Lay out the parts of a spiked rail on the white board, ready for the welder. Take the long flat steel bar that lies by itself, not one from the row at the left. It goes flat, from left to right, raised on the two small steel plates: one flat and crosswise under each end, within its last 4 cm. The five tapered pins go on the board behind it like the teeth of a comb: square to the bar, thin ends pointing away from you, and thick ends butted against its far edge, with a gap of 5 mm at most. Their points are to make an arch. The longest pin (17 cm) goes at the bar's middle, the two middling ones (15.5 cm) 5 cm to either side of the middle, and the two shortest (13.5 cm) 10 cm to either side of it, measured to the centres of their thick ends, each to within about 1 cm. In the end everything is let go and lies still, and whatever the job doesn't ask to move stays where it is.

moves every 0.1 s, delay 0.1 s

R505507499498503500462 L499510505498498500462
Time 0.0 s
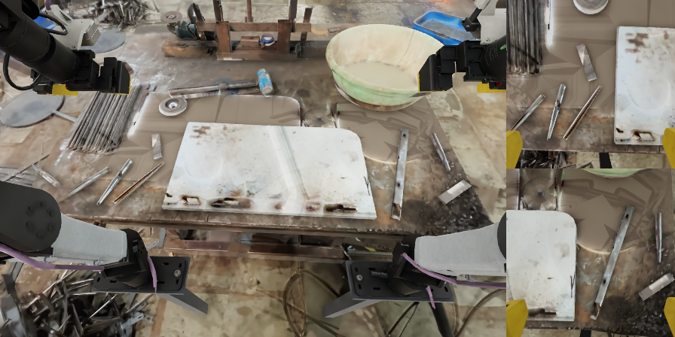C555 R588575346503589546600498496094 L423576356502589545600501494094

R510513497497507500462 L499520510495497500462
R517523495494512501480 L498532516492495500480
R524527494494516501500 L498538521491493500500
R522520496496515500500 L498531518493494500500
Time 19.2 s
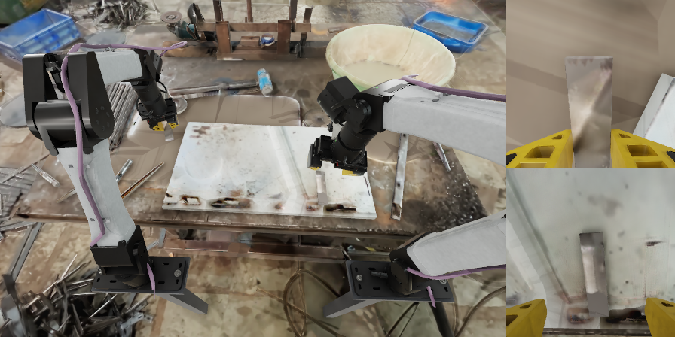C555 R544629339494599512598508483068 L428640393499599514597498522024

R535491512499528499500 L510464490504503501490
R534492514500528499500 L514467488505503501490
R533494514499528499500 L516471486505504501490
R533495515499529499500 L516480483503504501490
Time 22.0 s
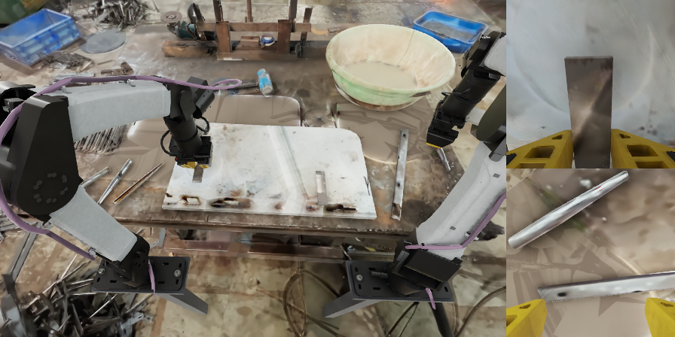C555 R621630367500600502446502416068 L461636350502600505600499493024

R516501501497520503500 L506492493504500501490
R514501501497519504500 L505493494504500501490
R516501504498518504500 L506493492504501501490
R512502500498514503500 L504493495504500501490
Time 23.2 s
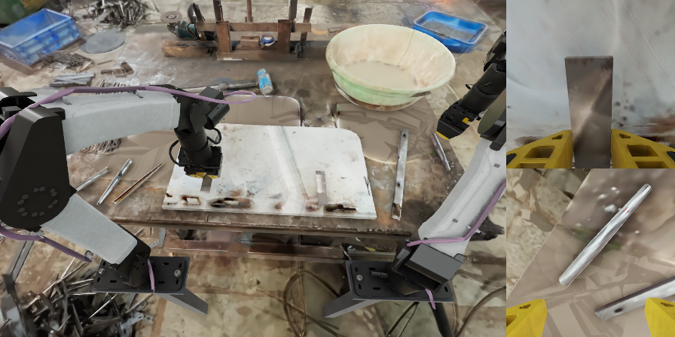C555 R633631371498600503420501440068 L467637343502600504599499489024

R504502498497506502500 L501494499505500501490
R502502497497505502500 L500493502505500501490
R500502497497504502500 L499493503505499501490
R500502496497503502500 L499493504505499501490
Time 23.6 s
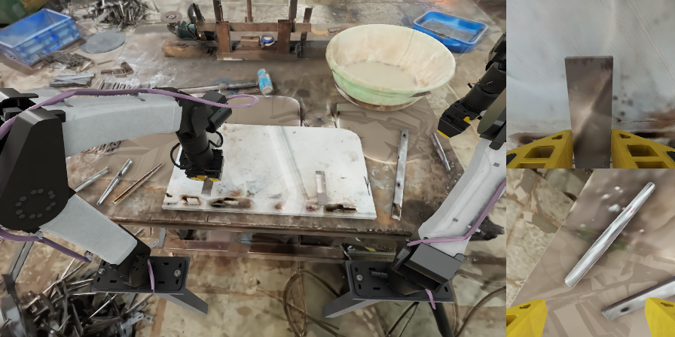C555 R635631371498600504418500443068 L468637341502600503599499488024

R500502497498503502500 L499493504505500501490
R500503497498502502500 L499493503505500501490
R500502497 L499495502503500500490
L499498501
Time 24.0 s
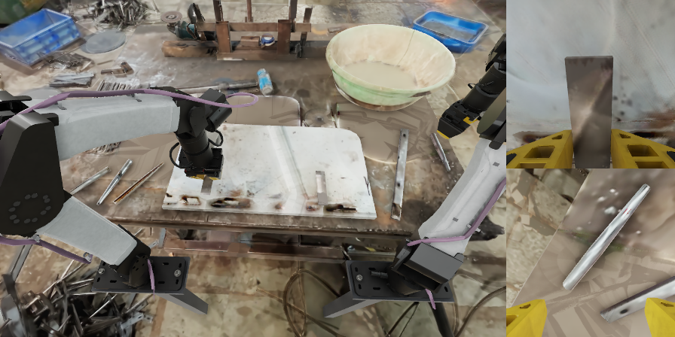C555 R635631371497600502417498444068 L468636342501600507599500488024

hold
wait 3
R501506500 L502506503
R501511500 L504511506
R502523499 L505515507
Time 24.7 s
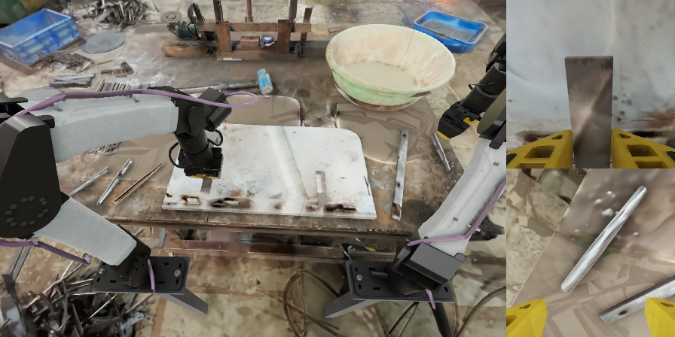C555 R634632370496600501417497445068 L468635342501600508599500488024

R502532498 L505518507
R502529499 L504514505
R503524503502500499500 L503512504
R504521505503500498500 L503511504
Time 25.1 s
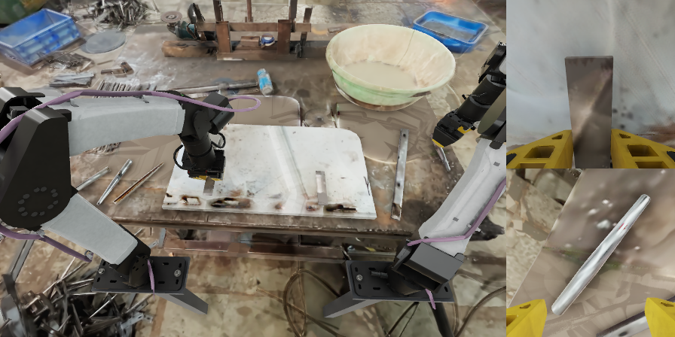C555 R634639369495600500416495446068 L469639343501600507599500488024

R503521504 L503512503
R502520502 L502512502
R502515502 L502509502
R502514502 L502509502
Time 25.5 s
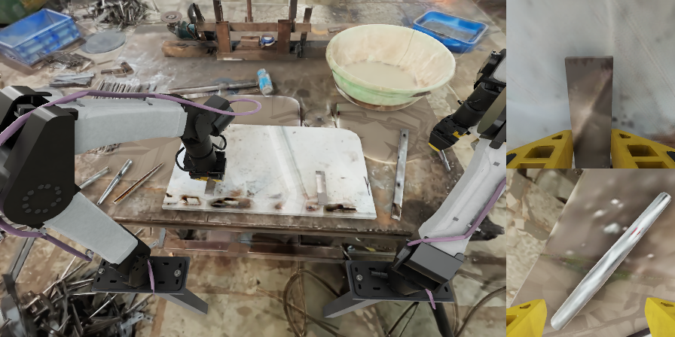C555 R635643369496600501416497445068 L469641344501600508599500488024

R501514501 L502510502
R500515500 L501512501
R500515499 L501511501
R500513499 L501510501
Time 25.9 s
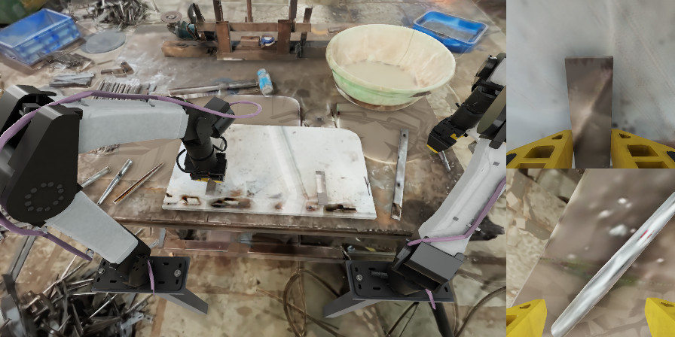C555 R635646370496600502416498445068 L469643344501600508599500488024

R500512499 L502509501
R500510499 L501508501
R500509499 L501507501
R500508499 L501505501
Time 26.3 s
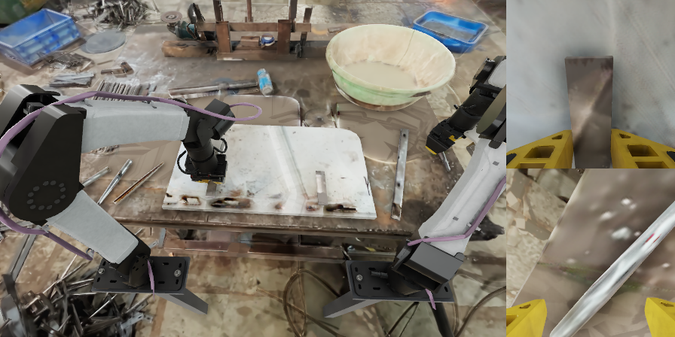C555 R635647370496600502416498445068 L469644344501600508599500488024

R499507498 L501505501
R499506498 L501505500
R500503499 L501505500
L501504500
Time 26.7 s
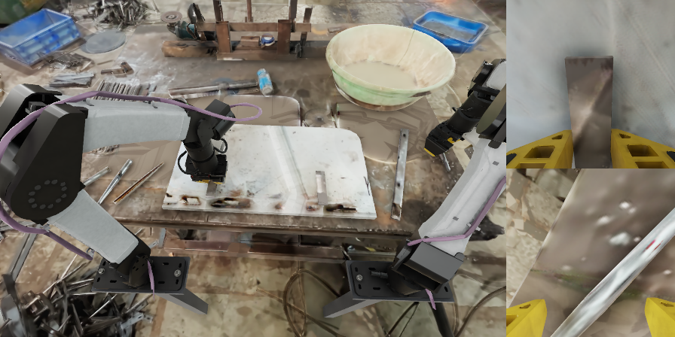C555 R635649370496600502416498445068 L469645344501600508599500488024

L500502500
hold
hold
hold
R500500499499500500461 L501500500500500500524
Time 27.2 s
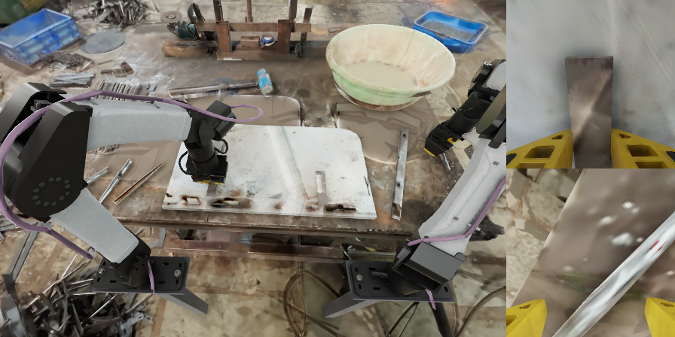C555 R635649370496600502416498446068 L469645344501600507599500488024

R500500499499500500461 L500500500500500500524
R500500500499500500473 L500500500500500500520
R500499500499500500492
R500499500500499500491
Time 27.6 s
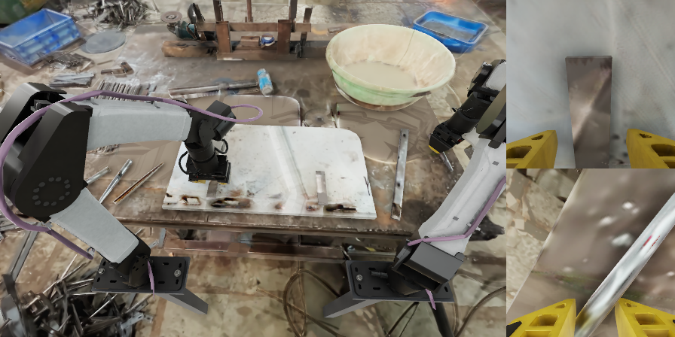C555 R635649370496600502416498446025 L469645344501600507599500488046

R500498500500499500495
R500497500500499500479
R500498500500499500482
R500498501500500500487
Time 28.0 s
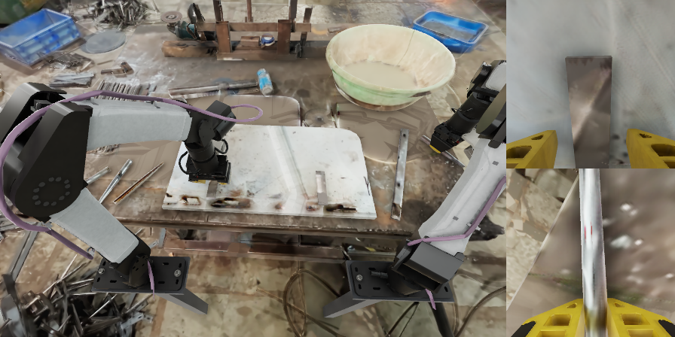C555 R635650369496600501416497445014 L469645344501600507599500488046

R501497501500500499487
R501497501500500499487
R501498501
R501498501
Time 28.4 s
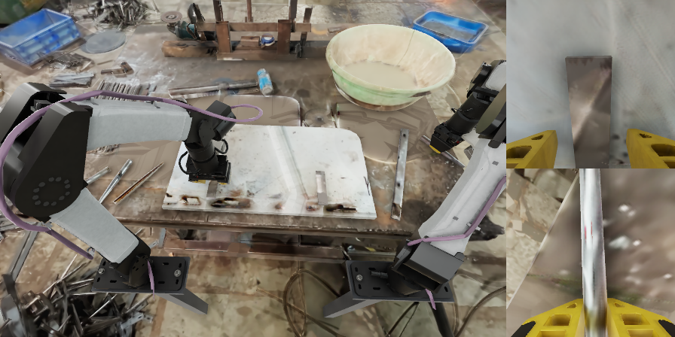C555 R635650369496600501416497445014 L469645344501600507599500488046

R501498501
R501498502
R501498502
R501498501
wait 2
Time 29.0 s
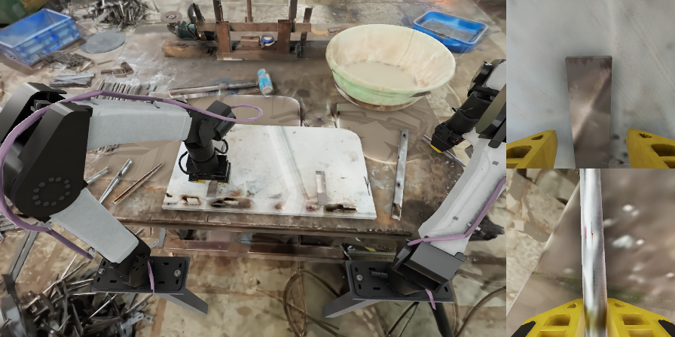C555 R635649370497600501416498445014 L469645344501600507599500488046

hold
R501485503504500498490 L501495501502500499500
R503470505507500496490 L502490503504500497500
R504462506509500495490 L502487503505500497500
R499449506510496494490 L503481504507500495500
R493442504509493495490 L503478505508500495500
R491450501507492497490 L502482504507500496500
R481462498504486498490 L502481503507500495500
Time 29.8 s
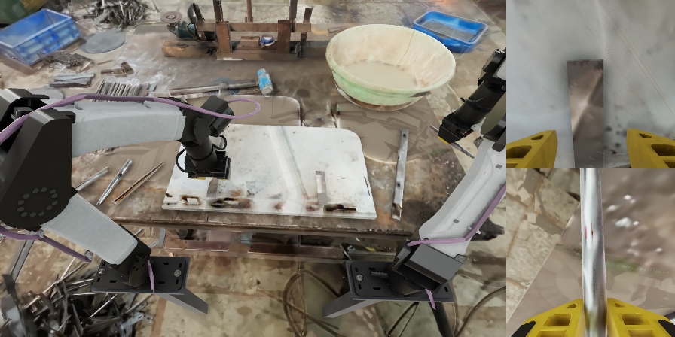C555 R636638370501600507417505444014 L470641345505599513599497488046

R470472497503479500490 L502480503507500495500
R460481495501473500490 L501476503507500495500
R454487493501471501490 L501475503507500495500
R455491492501470501490 L497477502504501497500
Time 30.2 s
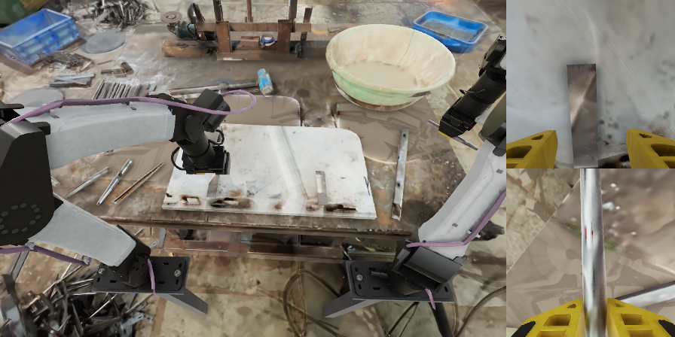C555 R629631369501600508429506430014 L471635346509598519599494488046

R457493493502470501490 L494478502502503498500
R459494495503470501490 L489480504501505499500
R459494497503470501490 L486481505500506499500
R460494498504470501490 L484484504500508500500
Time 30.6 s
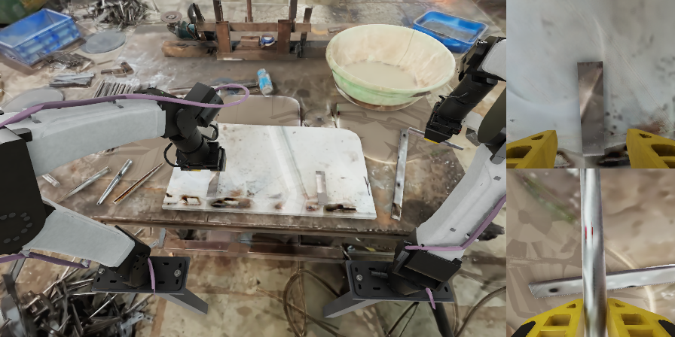C555 R616632365497600504451502413014 L468632346509598519599493487046

R460494498504470501490 L484486503500509500500
R460494497505470501490 L485488502500510499500
R460494497505470501490 L485488502500510499500
R459495497505470501490 L486489503500510499500
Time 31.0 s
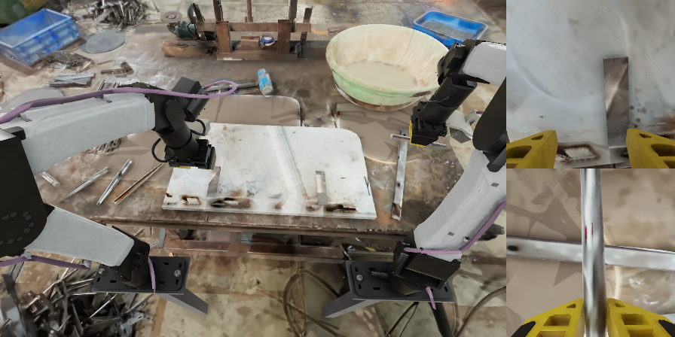C555 R604632363495600501478500402014 L461631347508598516598495482046

R460495497504470501490 L486490504500510499500
R460496497504470501490 L486490504501510499500
R460497496504471501490 L485491504501510499500
R459497494504471501490 L485492504501510499500
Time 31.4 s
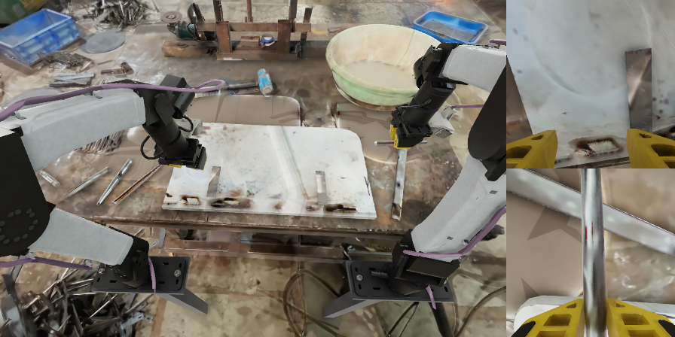C555 R592632361495600499507499400014 L456631347508599512597496476046

R459497494504471501490 L485493504500510500500
R460497495504471501490 L485493504500510500500
R461497495504471501490 L485493504500510500500
R461498495503471501490 L484495505500510500500
